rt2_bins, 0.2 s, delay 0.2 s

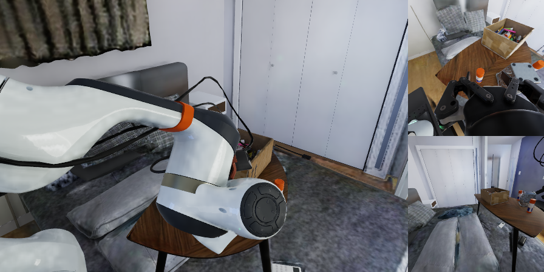R 372 -43 122, 53 59 -61, 75 -66 0, 88. Camera -59 -337 570, 72 52 -45, 58 -82 -2

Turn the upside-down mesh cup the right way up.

0 137 115 127 139 119 128 0
